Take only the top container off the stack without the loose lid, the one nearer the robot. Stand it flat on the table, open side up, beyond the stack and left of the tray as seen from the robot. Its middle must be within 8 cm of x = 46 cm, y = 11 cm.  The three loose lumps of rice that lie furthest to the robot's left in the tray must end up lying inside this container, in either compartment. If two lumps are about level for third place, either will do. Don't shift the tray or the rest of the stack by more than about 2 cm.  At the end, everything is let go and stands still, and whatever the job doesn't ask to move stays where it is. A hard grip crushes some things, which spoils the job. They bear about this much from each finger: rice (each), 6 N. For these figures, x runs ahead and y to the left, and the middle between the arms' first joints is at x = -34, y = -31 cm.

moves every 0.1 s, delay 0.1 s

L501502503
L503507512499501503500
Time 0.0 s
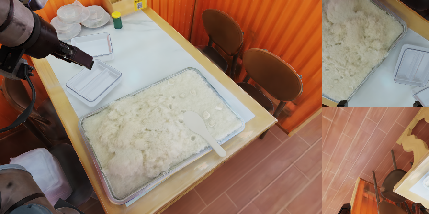C557 R614597264522588543409503541088 L448599344520588544409499542087

L505515526497501505500
L507527543494502509500
L506539561492503511500
L503556578489504513500
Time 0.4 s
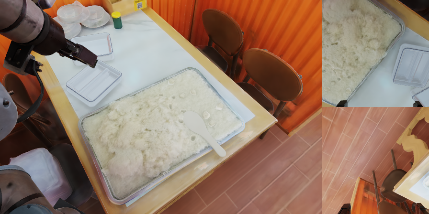C557 R614597264522588543409503541088 L449602350516589542410497543087

L495573591486505514500
L485591601484506514500
L485575580487505511500
L475588581486505509500
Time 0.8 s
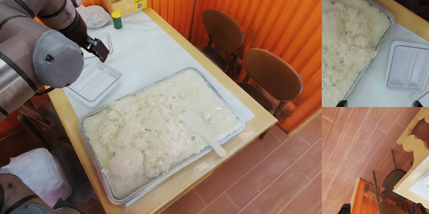C557 R614597264522588543409503541088 L448618370507595531412492547087

L464600580485505508500
L469582563488504506500
L459595563486504505500
L451604559485504504500
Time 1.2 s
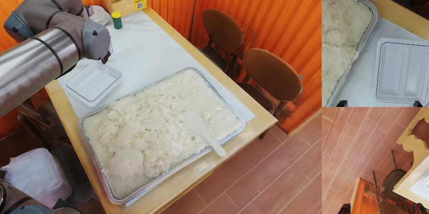C557 R614597264522588543409503541088 L441639388502598519415491552087

L459583545488503503500
L454590542488503502500
L454588536489503501500
L455583530490503500500
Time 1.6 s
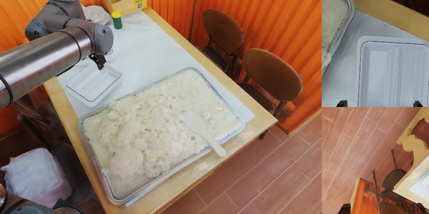C557 R614597264522588543409503541088 L430661400500600508416495555087

L462569523492503500500
L474547515494502500500
L484528508497501500500
L491515504
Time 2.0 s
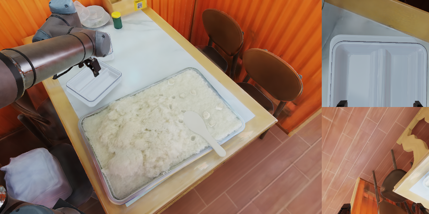C557 R614597264522588543409503541088 L421678406500600501418499557087

L496507502
L498503501
L499502501
hold
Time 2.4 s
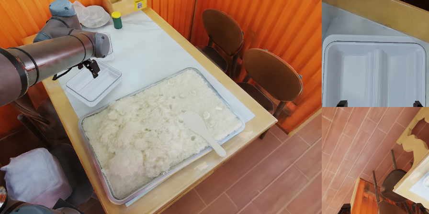C557 R614597264522588543409503541088 L420680406500600500418500557087

hold
hold
hold
hold
L501503501500500500460
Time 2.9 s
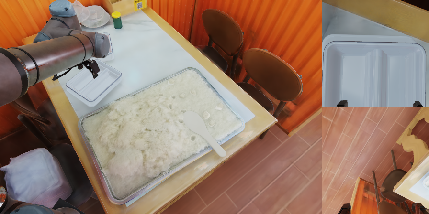C557 R614597264522588543409503541088 L419681406500600500418500557087

L502508502500500500460
L504512502500500500460
L505515502
L505517502500500500463
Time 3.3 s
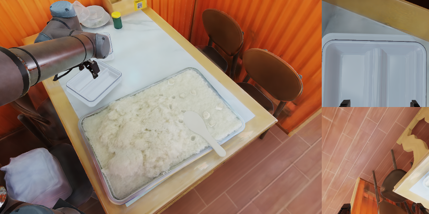C557 R614597264522588543409503541088 L420682407500600500418500557073

L506518501499500500477
L505519501499500500491
L504519501
L503520500
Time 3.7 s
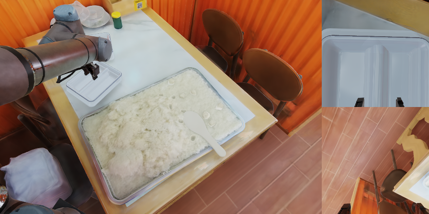C557 R614597264522588543409503541088 L421686408500600500418500557044

L502520500
L502519499
L502518499
L502515499
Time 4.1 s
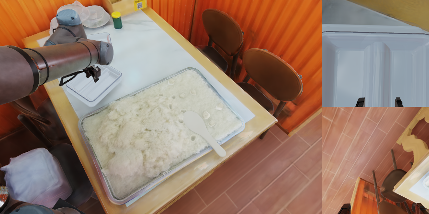C557 R614597264522588543409503541088 L421691408500600500418500557043

L501513499
L501509499500500500460
L501506499500500500460
L501504499500500500460
